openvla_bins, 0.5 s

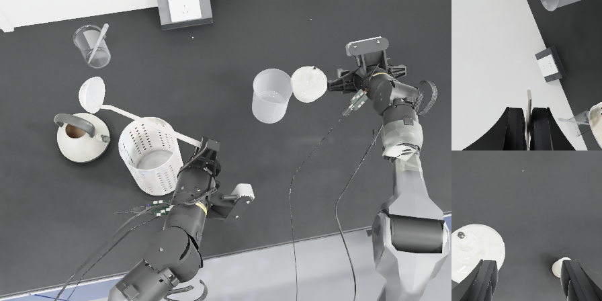R 292 -180 968, -6 -40 91, 97 -23 -4, 45. L -39 -6 748, 13 -71 70, -37 62 70, 3. Camera 990, 0 -39 -92

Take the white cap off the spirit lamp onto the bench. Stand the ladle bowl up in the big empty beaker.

96 132 96 131 130 123 115 123 127 132 136 99 131 0
